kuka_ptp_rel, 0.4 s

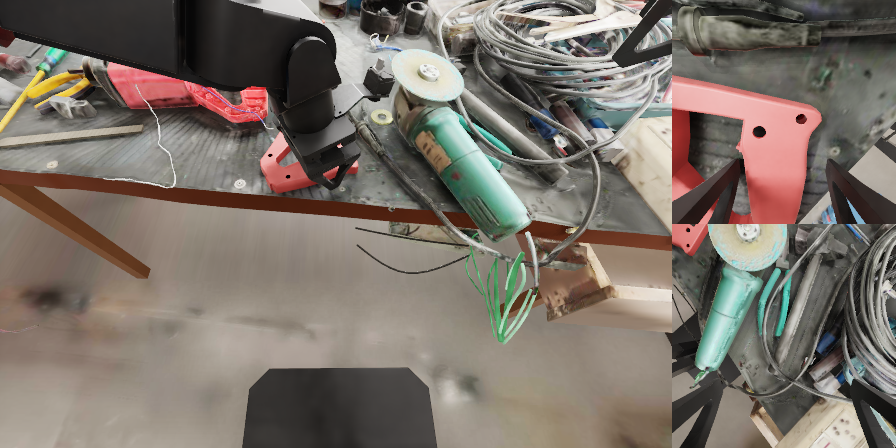R joints -84 65 66 -109 -96 5 88, 513 -269 182, 23 27 -94, 76 -65 0, 99. L joints 97 -24 -113 111 99 21 -60, 493 39 13, 5 -12 -99, -88 -47 2, 66. Torso joints 12. Base. Camera 217 25 329, 50 -1 -87, -1 -100 1

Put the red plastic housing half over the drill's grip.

L: PTP_REL {A1 0.00, A2 0.00, A3 0.00, A4 -0.52, A5 -0.06, A6 0.01, A7 0.01}
L: GRIP(67.3)
